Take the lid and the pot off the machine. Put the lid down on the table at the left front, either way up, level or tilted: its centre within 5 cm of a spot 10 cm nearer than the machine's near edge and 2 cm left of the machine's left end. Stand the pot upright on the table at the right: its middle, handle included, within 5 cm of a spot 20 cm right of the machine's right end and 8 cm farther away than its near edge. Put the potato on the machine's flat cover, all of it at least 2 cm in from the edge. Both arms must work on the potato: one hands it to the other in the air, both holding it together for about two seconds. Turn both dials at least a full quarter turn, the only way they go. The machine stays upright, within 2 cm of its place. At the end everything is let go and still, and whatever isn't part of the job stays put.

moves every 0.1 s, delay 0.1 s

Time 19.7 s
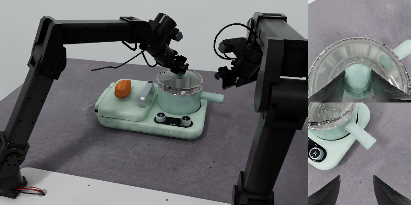C532 R555602435482587546593500536044 L522604469557571542560499420034

L499489500
L500492500
L501492500
L501491501
L501492501
L501492500
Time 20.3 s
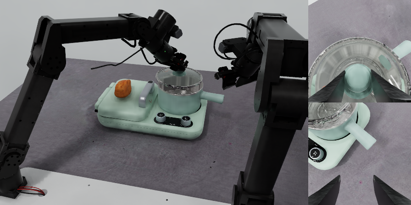C532 R555602435482587546593500536044 L521602468557571542560499420034

L501494500
L501497500
L501498501
hold
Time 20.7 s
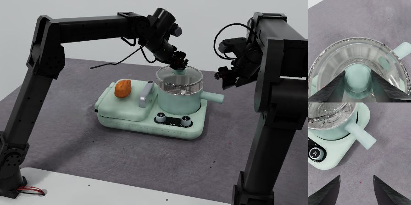C532 R555602435482587546593500536044 L521601468557570542560499420034

hold
hold
L489501494500498500490
L478501488500497500490
L462501478500494500490
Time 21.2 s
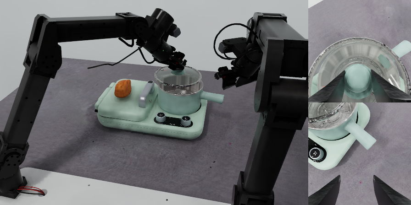C532 R555602435482587546593500536044 L519601467557570543560500420034

L452501473501492499490
L445502470501491499490
L444502471501491499490
L442504471500491499490
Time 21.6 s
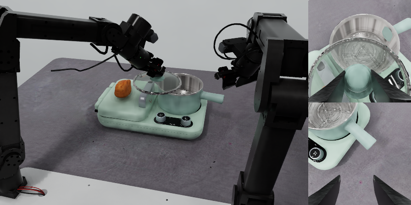C532 R555602435482587546593500536044 L502601457554570547566500425034

L441506472500491499490
R497499510 L440508473500491500490
R493499519 L439509475500491500490
R488500534 L437512476499490500490
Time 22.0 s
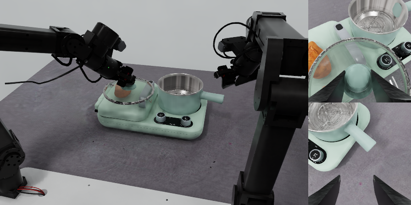C532 R555602436482587546593500536044 L479602445550569553573500432034

R485500544 L436515476499490501490
R483504550 L436519477499491502490
R483507550 L437522479499491502490
R486509544 L443531481498492502490
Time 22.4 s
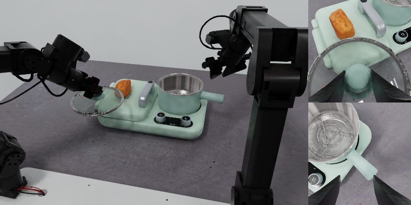C532 R549602451481587546593500538044 L455606435545567559580499440034

R489510536 L448538481498494502490
R493508526 L460546484498496502490
R495507519 L470551488499498501490
R498504510 L482549492
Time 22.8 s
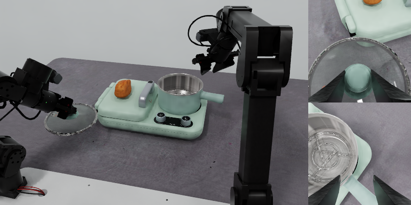C532 R544605466481587546593500537044 L433621429537568563586500450034

R500503504 L491543496500500500490
R501502502 L498534499
R501502502 L500529500
R501502502 L501520501
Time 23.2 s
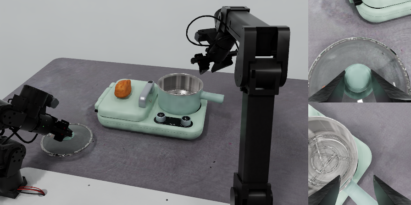C532 R543606467481587546593500537044 L429638427536570562587500450034

R501501503 L501514502
R501502502 L501507502501500499525
L501503500501500499525
L500502499500500500521
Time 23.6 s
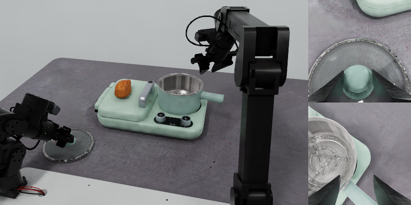C532 R543606468482587546593500536044 L430642427537568564587500450046

L498507496
L498508496497500502500
L498508496497500502500
L498506497
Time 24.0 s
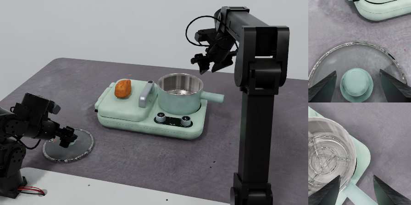C532 R543606468482587546593500536044 L430642428537567564586500450058

L498504498
L498503498
L499502499
hold
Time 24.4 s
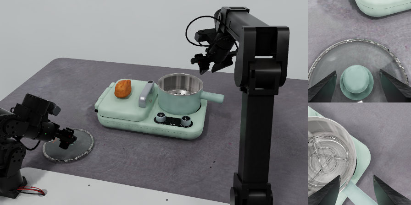C532 R543606468482587546593500536044 L430643427537568563586500450058

hold
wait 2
R496509507501500500491 L500490500
R493518513501499500491 L500480500
R491526518500499500495 L500466501
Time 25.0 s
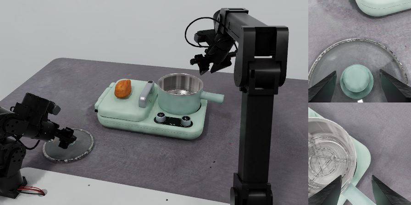C532 R543608469482587547593500536038 L430641427536569563586500450058

R492529519 L499459501
R493528516 L497461503
R495526513 L497468503
R497520510 L498478501
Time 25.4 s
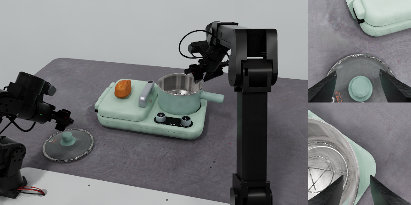C532 R540619475482587545593500537036 L429627429536568564587500451058

R498515508 L499483501
R499507505501500500464 L500492499
R500502502501500500464 L501497499
R500500501500500500479
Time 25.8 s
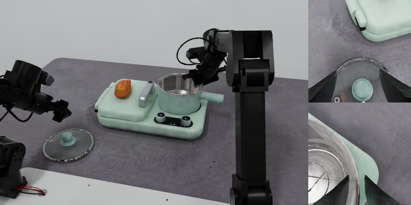C532 R539625477482587546593500537021 L428620430536568564587500451058

hold
hold
hold
R501492500
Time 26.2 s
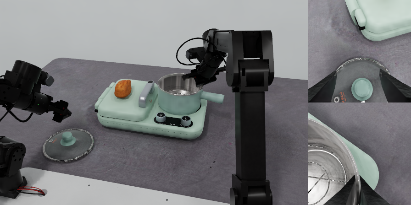C532 R538625477482587546593500537004 L428621429536569563587500451058

R501483500
R500476500
R498470502
R496472503503499502496
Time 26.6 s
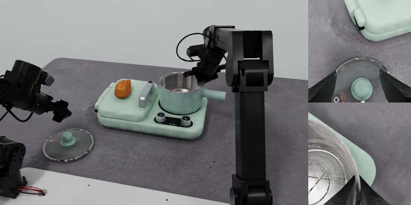C532 R540622477484589544593499536004 L428620429536569563587500450058

R495477502503499502496
R495485501503499502496
R495488502503499503496
R495489503503499503496
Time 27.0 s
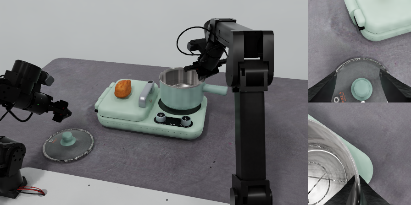C532 R540618477485589544593498536004 L429620429536569563587500450058

R494489503503499503496
R495488504504499503496
R495488504504499503496
R495489504504499503496
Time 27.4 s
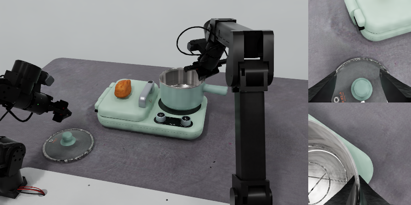C532 R540618477484589544593499536004 L429620429536569563587500450058

R496491503503499502496
R497494502
R498498501
R499499500
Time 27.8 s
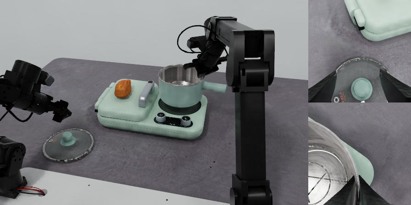C532 R539615477483587546593499537004 L429620429536569563587500450058

hold
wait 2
R510500493500504500496
R520500487500507500496
R537501477499513500496
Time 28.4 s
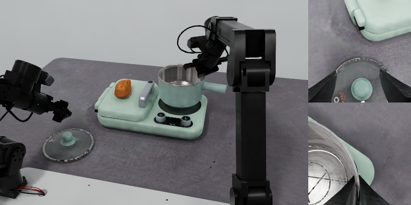C532 R540615476483587547594500535004 L429620429536569563587500450058

R550503471500518499496
R557504466500520499496
R558503467500521498496
R557502467500521498496
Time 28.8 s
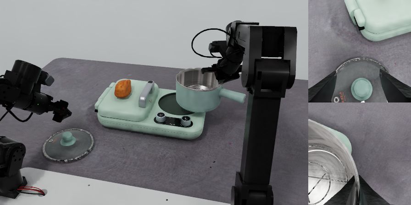C532 R555615465491587549598501517004 L429620429536569563587500450058

R556502466500521498496
R556503465500520499496
R557503465500520499496
R555506466499520499496
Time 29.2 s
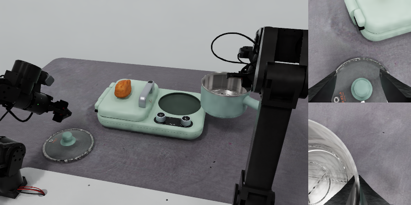C532 R579615450505587550599501488004 L429620429536569563587500450058

R553509466499520498496
R547517470499517498496
R542523473499515499496
R531529481499511499496
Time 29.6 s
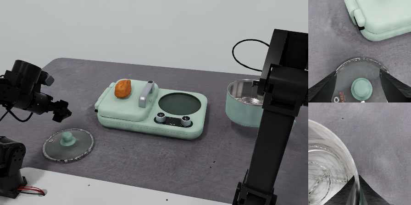C532 R598619437517587547593501464004 L429620429536569563587500450058

R523532487500508498496
R513532494500505499496
R509530496500503499496
R506522499
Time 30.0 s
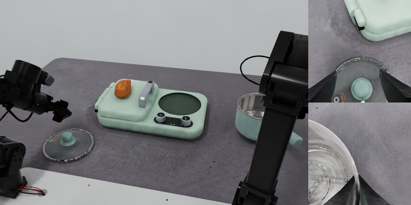C532 R605630432521587545590501456004 L429620429536569563587500450058

R504517500
R504510500499501499532
R503506499499501499532
R502506496497500499522
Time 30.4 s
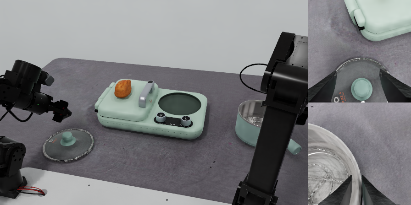C532 R606634434522585547589502455022 L429620429536569563587500450058

R501510491495501499505
R501511490494501499500
R501511490494501499500
R501510491495501499500
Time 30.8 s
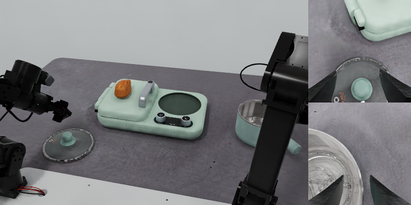C532 R606634434522585548590502455035 L429620429536569563587500450058

R500507493496500499500
R500504496
R500502498
hold
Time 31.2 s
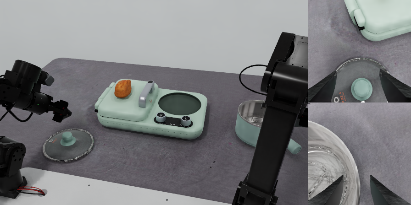C532 R606635433523586545589500455035 L429620429536569563587500450058

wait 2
R498489495
R495478491
R487463487500501501516
R480456486499503502516
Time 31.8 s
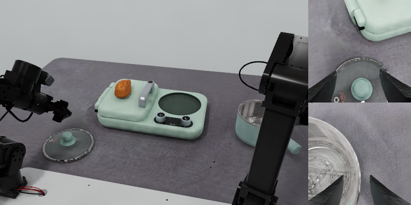C532 R604631430523587544589499455039 L429620429536569563587500450058

R459469492495507505509
R443486499491511508500
R435498503489514510500
R437500504490516509500
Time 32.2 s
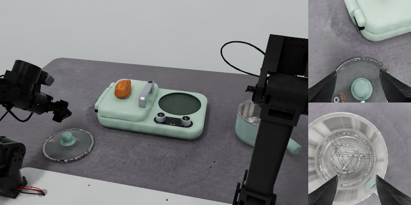C532 R587620429520591537587502450051 L429620429536569563587500450058

R438501504490517509500
R437501505490517509500
R438500505490517508500
R437500505490517508500
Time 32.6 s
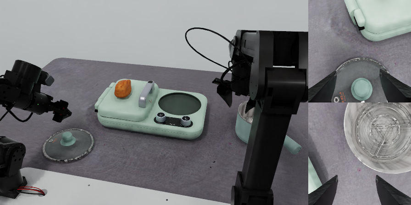C532 R561621433513597522578504437051 L429620429536569563587500450058

R439500505489517508500
R439501504489517508500
R447501502490515507500
R455500501492513506500
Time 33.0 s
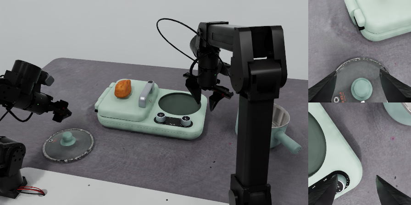C532 R536621437505600508566503425051 L429620429536569563587500450058

R470500500494510504500
R479500500495507503500
R491499499496505501500
R498499498498503500500
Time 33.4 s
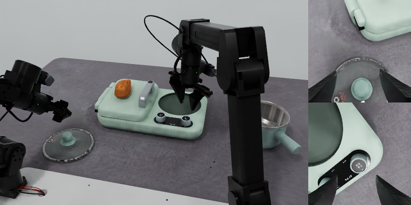C532 R525621438500600502558502419051 L429620429536569563587500450058

R502500497
R502500498
R502499498
R501499499
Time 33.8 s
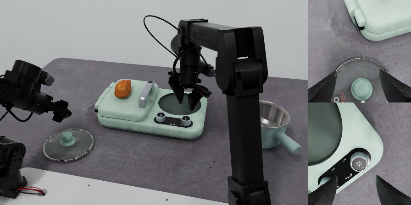C532 R524622438499600500557501418051 L429620429536569563587500450058

R501499499
R501499499
hold
hold
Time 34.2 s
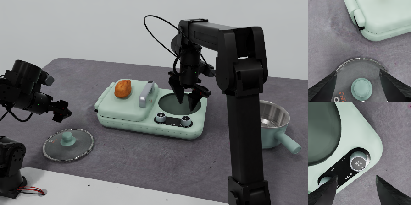C532 R524622438500600500556500417051 L429620429536569563587500450058

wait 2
R501512499
R502524498
R501531500
R500531503
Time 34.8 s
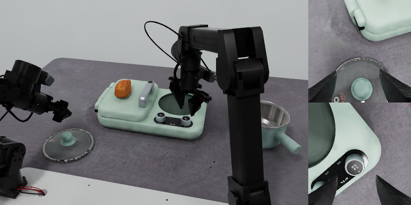C532 R524627436500600499556499417051 L429620429536569563587500450058

R500525503
R500521503
R500512502500499499460
R500506502500499499460
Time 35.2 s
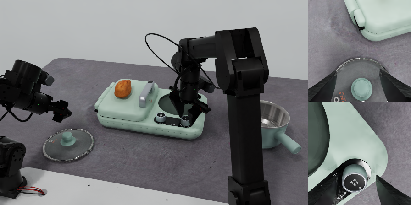C532 R525635437500600500556500417044 L429620429536569563587500450058

R500503501500499500462
R501503499500499499468
R501503499500499499468
R501503499499499499468
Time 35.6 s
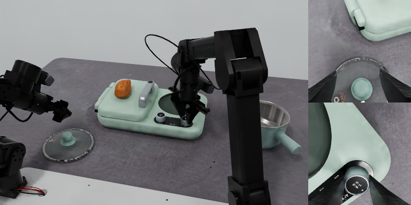C532 R524636437500600501556501417033 L429620429536569563587500450058

R501503499499489499490
R501503499499479499490
R501503499499463499490
R501502499500452499490
R501502500500445499490
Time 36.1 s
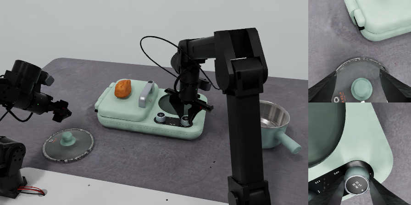C532 R524636437500600501579501439033 L429620429536569563587500450058

R500503500499443499490
R500503500499442499490
R500502500500441499490
R500502500500441499490
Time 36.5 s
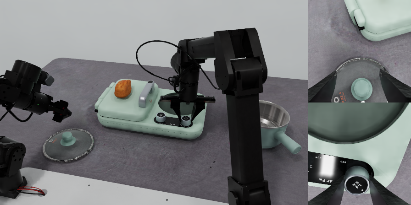C532 R524636437499600500600501504033 L429620429536569563587500450058

R500502500500441499490
R500502499500446499490
R500502499500451499490
R500503499500465499490
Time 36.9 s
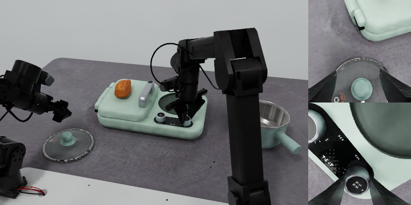C532 R524636437499600500579500562033 L429620429536569563587500450058

R499503499500476499490
R499502499500486499518
R499502499499492499518
R499502499499496500514
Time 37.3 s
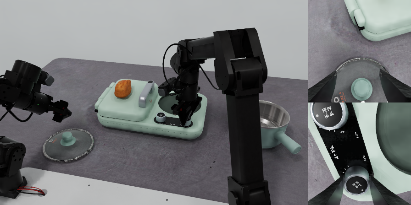C532 R525636437501600501553499585041 L429620429536569563587500450058

R496500500
R496499500
R496499500
R496499500
